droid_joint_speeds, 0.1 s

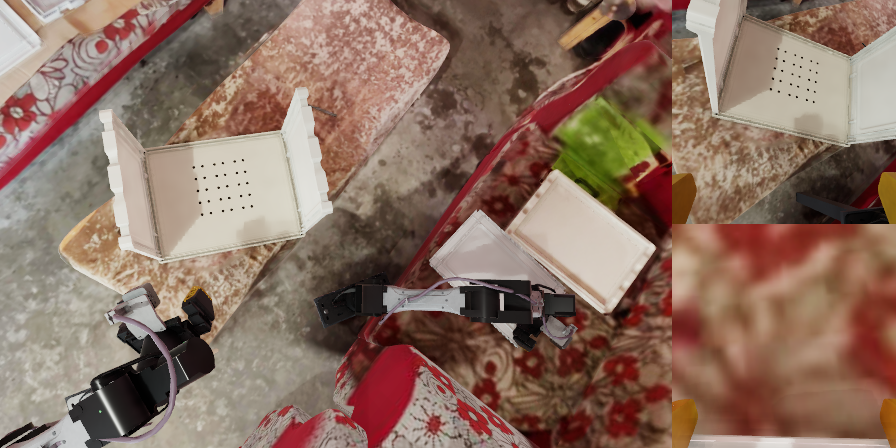R joints -113 138 90 -5 28 33, -288 -796 -19, -64 -32 -70, -42 91 -2, 94. L joints -80 73 98 -85 -37 -78, 144 88 355, 67 -28 -69, 0 -92 39, 93. Camera 97 -22 1249, 9 -24 -97, -36 -91 20

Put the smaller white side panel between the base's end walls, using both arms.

[0.12, -0.16, -0.26, -0.06, 0.00, 0.15, 0.00, 0.00, -0.01, -0.02, 0.01, 0.00, 0.00, 0.00]
